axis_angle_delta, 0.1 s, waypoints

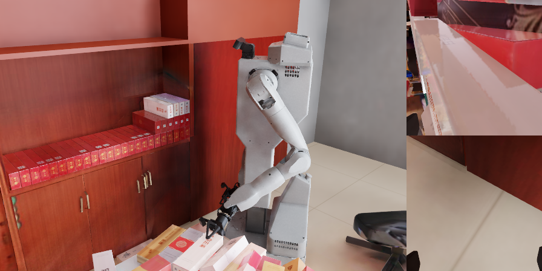R 291 -317 -237, 74 1 -67, 1 -100 0, 89. L 159 604 73, 27 88 -40, -11 -39 -92, 82. Base. Camera -184 1995 1138, 24 -91 -34, -97 -26 0

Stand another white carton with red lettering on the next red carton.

right position: -0.1 0.0 0.0; rotation: -0.17 -0.86 0.48 0.4; gripper: 8.9
left position: 0.0 0.0 0.9; rotation: 0.98 -0.10 -0.15 2.0; gripper: 6.8
base: 0.0 0.1 0.0
